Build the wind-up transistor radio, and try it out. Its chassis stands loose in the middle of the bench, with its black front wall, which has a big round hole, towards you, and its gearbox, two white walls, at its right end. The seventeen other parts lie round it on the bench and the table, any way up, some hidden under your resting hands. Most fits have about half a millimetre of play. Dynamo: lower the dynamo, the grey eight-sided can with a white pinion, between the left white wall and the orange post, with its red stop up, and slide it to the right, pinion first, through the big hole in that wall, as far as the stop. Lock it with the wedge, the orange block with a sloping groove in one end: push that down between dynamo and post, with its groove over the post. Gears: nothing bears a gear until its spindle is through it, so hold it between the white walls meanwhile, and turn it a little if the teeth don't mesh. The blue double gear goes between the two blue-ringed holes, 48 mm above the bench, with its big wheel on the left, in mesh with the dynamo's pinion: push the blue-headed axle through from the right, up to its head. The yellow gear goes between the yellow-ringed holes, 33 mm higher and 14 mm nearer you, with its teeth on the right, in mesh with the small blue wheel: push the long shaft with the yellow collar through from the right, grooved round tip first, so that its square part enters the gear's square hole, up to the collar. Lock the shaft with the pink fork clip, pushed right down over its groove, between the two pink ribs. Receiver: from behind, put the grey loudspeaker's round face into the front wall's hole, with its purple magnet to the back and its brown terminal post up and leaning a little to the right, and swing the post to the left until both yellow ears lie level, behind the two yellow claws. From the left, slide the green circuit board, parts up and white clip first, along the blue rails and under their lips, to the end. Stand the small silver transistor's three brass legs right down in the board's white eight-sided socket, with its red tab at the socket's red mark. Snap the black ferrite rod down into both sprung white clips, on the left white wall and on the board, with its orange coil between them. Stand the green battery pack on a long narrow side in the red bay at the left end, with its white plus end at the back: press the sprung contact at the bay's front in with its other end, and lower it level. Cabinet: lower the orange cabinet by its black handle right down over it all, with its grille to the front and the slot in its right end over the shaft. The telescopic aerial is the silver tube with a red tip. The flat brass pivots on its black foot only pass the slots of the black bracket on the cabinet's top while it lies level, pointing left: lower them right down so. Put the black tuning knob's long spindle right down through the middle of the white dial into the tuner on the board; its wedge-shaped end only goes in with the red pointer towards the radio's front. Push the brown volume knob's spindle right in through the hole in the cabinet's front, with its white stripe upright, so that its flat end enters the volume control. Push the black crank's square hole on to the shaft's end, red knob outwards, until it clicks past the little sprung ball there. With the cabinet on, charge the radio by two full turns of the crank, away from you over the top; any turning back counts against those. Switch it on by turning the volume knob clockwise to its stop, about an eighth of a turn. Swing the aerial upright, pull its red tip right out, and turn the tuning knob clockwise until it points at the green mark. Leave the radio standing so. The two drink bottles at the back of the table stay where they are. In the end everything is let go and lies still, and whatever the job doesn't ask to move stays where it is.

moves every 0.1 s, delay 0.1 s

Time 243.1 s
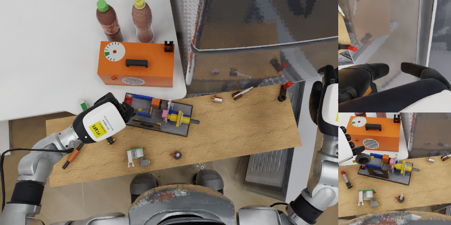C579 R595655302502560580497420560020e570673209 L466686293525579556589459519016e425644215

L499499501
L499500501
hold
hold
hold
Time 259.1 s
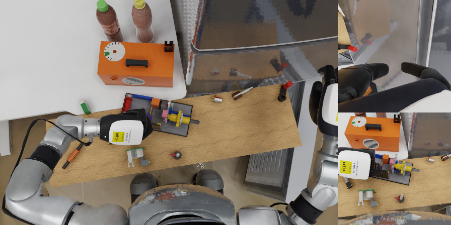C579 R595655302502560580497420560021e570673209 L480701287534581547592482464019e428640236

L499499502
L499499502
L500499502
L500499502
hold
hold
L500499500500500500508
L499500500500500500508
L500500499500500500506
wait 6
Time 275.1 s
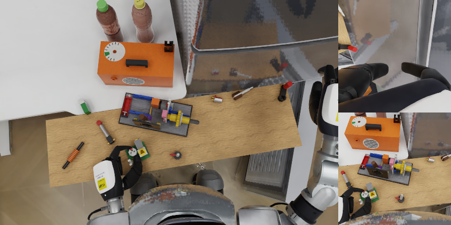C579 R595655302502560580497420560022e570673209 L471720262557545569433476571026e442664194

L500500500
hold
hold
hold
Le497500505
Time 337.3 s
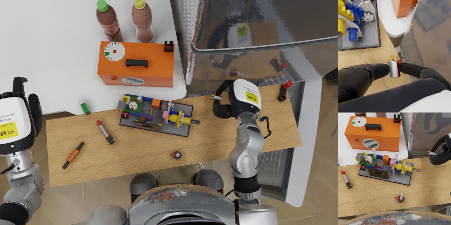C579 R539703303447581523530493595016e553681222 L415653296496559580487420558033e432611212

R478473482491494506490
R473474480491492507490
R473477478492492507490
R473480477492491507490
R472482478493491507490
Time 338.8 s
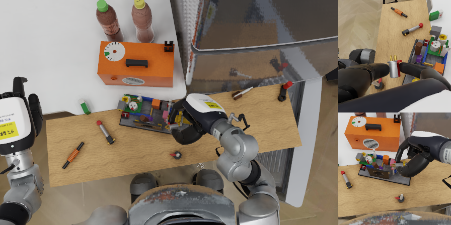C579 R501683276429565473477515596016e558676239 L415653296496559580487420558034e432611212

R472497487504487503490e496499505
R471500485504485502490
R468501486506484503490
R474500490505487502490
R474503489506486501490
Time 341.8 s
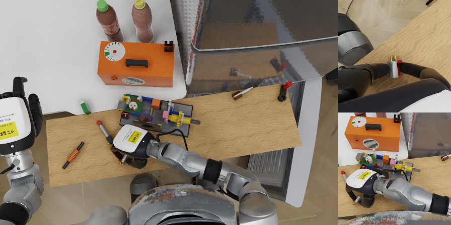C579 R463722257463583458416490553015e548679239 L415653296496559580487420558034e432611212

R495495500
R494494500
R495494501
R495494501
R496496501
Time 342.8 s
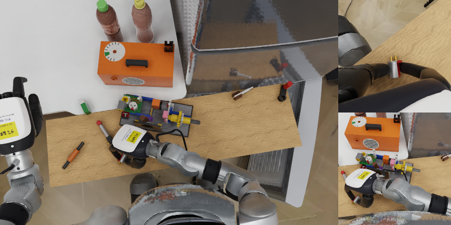C579 R462721257462582458416488553015e548679238 L415653296496559580487420558034e432611212

hold
R500503500503500505490
R500505500506499509490
R501507500505499507490
R501507498503498503490
R501507498
R501507498
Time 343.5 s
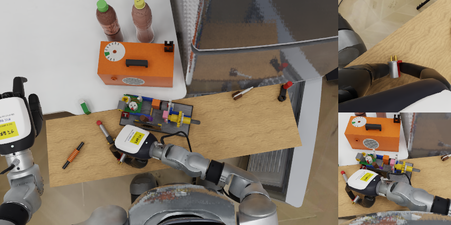C579 R462722257454580461418478552015e550679237 L415653296496559580487420558034e432611212

R502506498
R500500500500500500490
hold
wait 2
R500499500500500500528
R500498500500500500528
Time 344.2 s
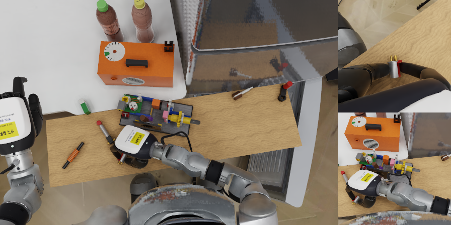C579 R462723257454580461418478552017e550679237 L415653296496559580487420558034e432611212

R500498500500500500518
R501501499500500499506
R501501500500500499505
R501502500
R501502499
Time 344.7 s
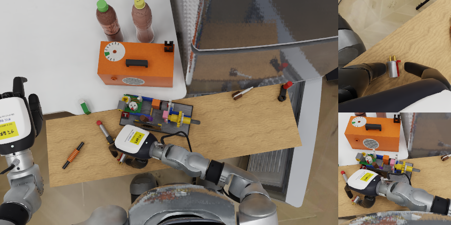C579 R462722257454580461418478553031e550679237 L415653296496559580487420558034e432611212

R501502499
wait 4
R501498499
R502495500
R502492500 L508508501497502496500
R502490503 L516516502494503492500
R501486505 L522527502492503489500
R502485506 L524534501493503488500
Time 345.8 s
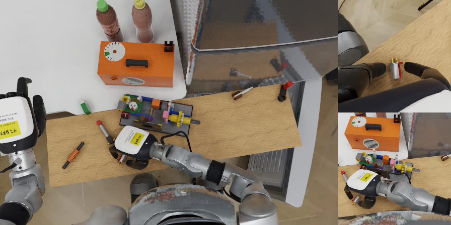C579 R462720256456581460417480551032e550679237 L419658296502564577484424563034e431612213

R502483506 L522538499493502489500
R502487506 L514526498495501493500
R502484506 L514525495495501493500
R503480506 L518529494494501491500
R504476507 L522537492493501489500
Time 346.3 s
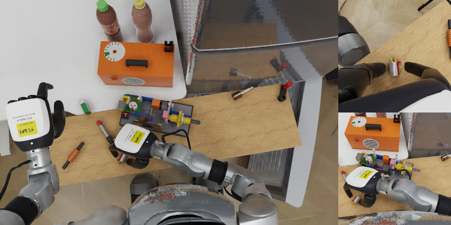C579 R464715257456581461417480551032e552678238 L427672295513569571475433570034e428617216

R502481506 L516525494495500492500
R506483507501502502500 L516524492495500492500
R510483508502504501500 L520527490495500490500
R513479509503505501500 L526534488494500488500
R508483508502504501500 L519524491495500491500
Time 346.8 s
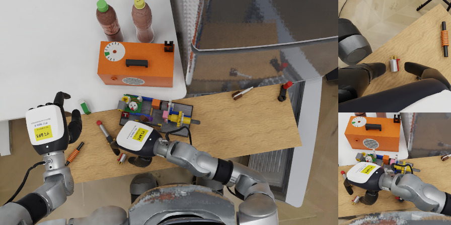C579 R466708258455580462418479553032e555678238 L434685292522572566465443574034e426624219

R511485510503504500500 L518522489495499491505
R514486510504505500500 L521525486495498489505
R518483511505506500500 L527531482493497486500
R512487510504505501500 L520521487495498491500
R514486511504505500500 L520519486495497490500
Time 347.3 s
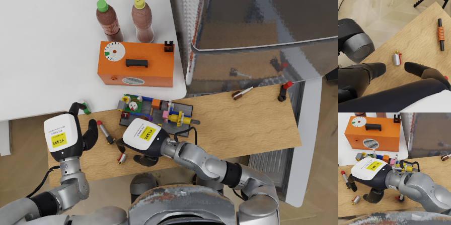C579 R472702260453582467420477556032e559677236 L441695287529573561454454576035e425632221

R518486511505506500500 L523522482494496488500
R521484512506507500500 L527525479493496486500
R526481514507509500500 L525522479494495487500
R532479516508510499500 L523520479494494488500
R537477517509511499500e526487488 L524519478494493487500
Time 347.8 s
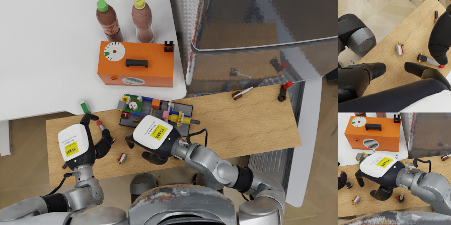C579 R481697263452584475425475561032e565674232 L449705280536572559442468575035e425640221

R537476518510512499500 L522517478494493487500
R538476518510512499500 L521515479494492487500e503521489
R536476518511512500500 L520513480494492488500e503520486
R535477518511511500500 L520509483496491488500
R533477517511511500500 L519506486497491489500
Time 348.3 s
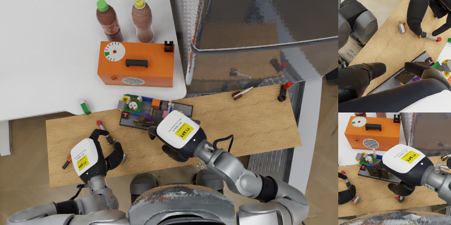C579 R497691268452587491434471569032e572671224 L455712271539572558428485568035e427648217

R534475517511511500500 L517507483495490489500
R537469519515510499500 L515506483495490490500
R534479517514507494500 L513501491498493492500
R531482509511505494500e466513489 L511500493499494493500
R530481505509506496500 L511500491499494493500
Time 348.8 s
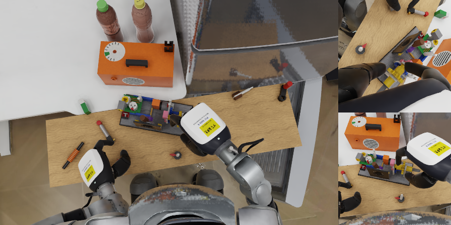C579 R510684275452587508445463575032e561677208 L458716265538571559418497557035e430655210

R535478507510508497500 L512503487497493492500
R524485502507504497500e490503501 L511500492499496494500
R522484502507504497500 L510500493499496495500e509508482
R524481504508505499500 L511504489498495494500e511509479
R531477507510507499500e514495496 L511504489499494494500
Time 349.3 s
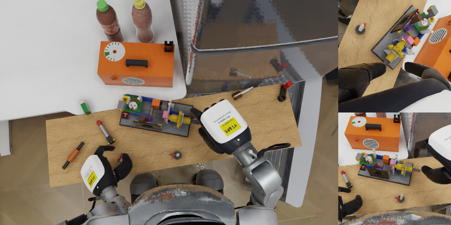C579 R523677279457587523454457577032e554680208 L459720259536572559412505547035e432658204

R521483503507504499500e515495495 L509501495501497496500
R521482505507505500500 L509499497501499497500
R525482507507507500500 L509497499501500497500e507502487
R533480509508509500500 L510496499501501497500e508502484
R524485506506506501500 L509494501502501497500
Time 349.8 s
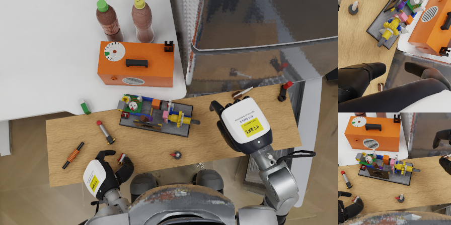C579 R536670283463585537460450577032e558678207 L459722258534573560410507543035e435660199

R525486507506506501500 L510494502502502497500
R529485508506507500500 L508496500501501497500
R536483510507509500500 L506498499e509502485
R526487507505507501500 L504499498e510502483
R527487507506507501500 L499499501
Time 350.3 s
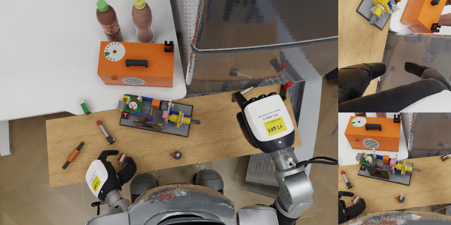C579 R548665287469582549469443576032e562677208 L462720258537570560411509544035e437660196

R530485509506508500500 L497499502
R537482511508509499500
R527487507505507500500 Le509501488
R530488507505508500500 Le509502488
R534486509506509499500
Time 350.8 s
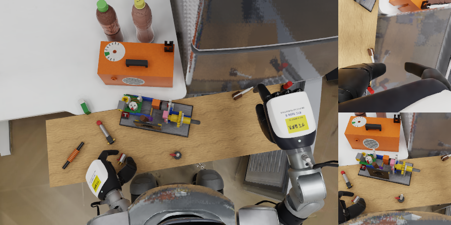C579 R559659290475577558476437574032e564676210 L462720258537570561411509544035e439660193

R541482511508511499500 L499499501
R530488507505508499500
R531488507505508499500
R534487508506509499500 Le506501493
R542484510508511499500 Le507501492
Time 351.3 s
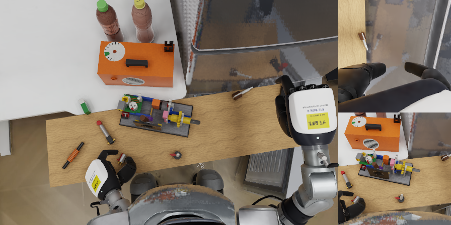C579 R572653295484572568484430570032e566676213 L462720259537570561411508545035e441660191

R531489507506508499500
R532491507506508498500
R534491508506509498500
R537490509507510498500
R533491507506508498500e507495502
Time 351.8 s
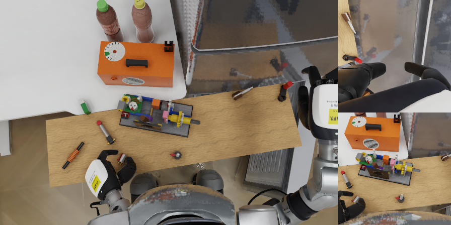C579 R585650299495565576493424565032e567676216 L462720259537570561411508545035e442661190

R524500505504506498500e504497497
R517506503503504499500
R511509503503503500500
R509507502
R507506502
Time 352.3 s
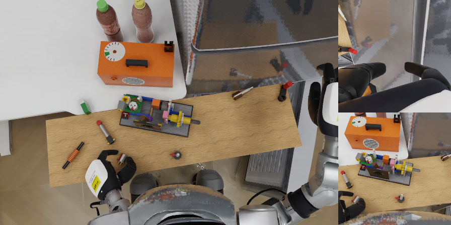C579 R592652301500562579496421562032e567676217 L462720259537570561411508545035e442661190

R506505501501501499500
R506505501 Le504501496
R506505501502501499500 Le504501496
R506503501
R504501500
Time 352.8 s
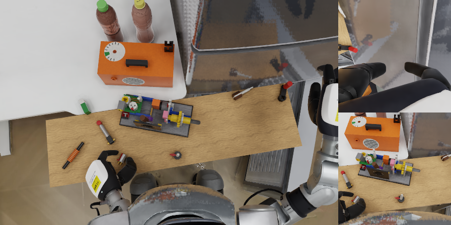C579 R594656302502561580497421561032e565677217 L462720259537570561411508545035e443661189

R502498500
R501496500
R501496500
R501496500
R501496500
R500497499
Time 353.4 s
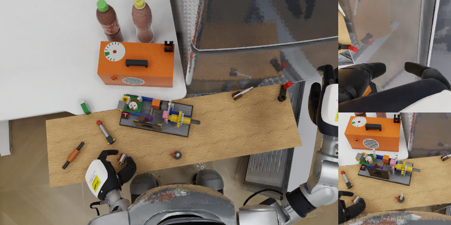C579 R595656302502561580497421561032e565677216 L462720259537570561411508545035e443661189

R500497499
R500498500
R500497500
hold
hold
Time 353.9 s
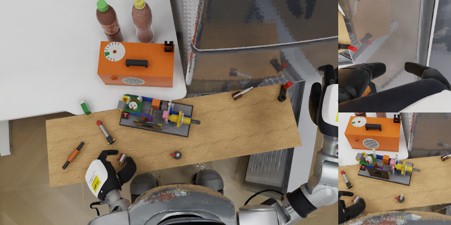C579 R595655302502560580496420560032e566677216 L462720259537570561411508545035e443661189

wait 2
L500503499
L500505498
L500508497
L501509496
L501507496
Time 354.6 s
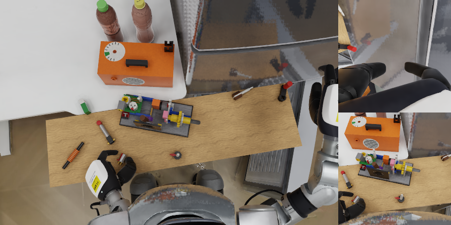C579 R595655302502560580496420560032e566677216 L461721258537570561411508545035e443661189

L501504498
L501502499
L501502498
L501502498
L500502498
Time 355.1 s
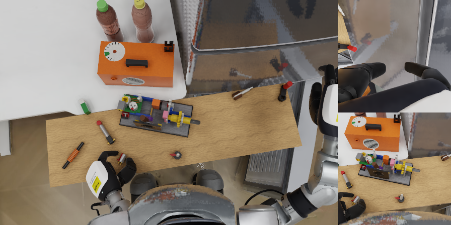C579 R595655302502560580496420560032e566677216 L462722258537570561411508545035e444661189

L500502499
hold
L500503499500501500481
L500504499500501500481
L500503500500500500490
